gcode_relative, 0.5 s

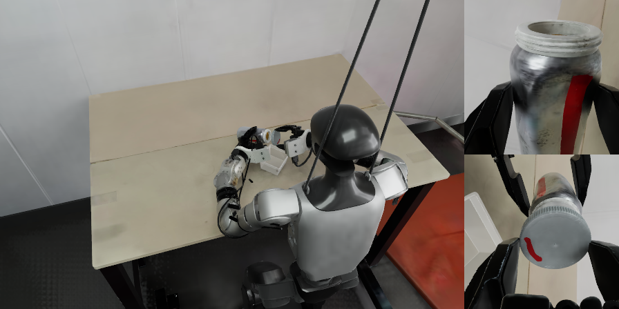R 333 10 143, 64 66 -39, 48 6 88, 49. L 384 67 116, 74 -68 -4, -27 -25 -93, 54. Camera -409 336 944, 65 -15 -74, -22 -97 0

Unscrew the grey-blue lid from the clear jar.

T1 G91 G1 X12.2 Y13.1 Z-8.7 A0.0 B0.0 C0.0 S6.9
T2 G91 G1 X0.3 Y-0.5 Z0.1 A0.0 B0.0 C0.0 S12.9
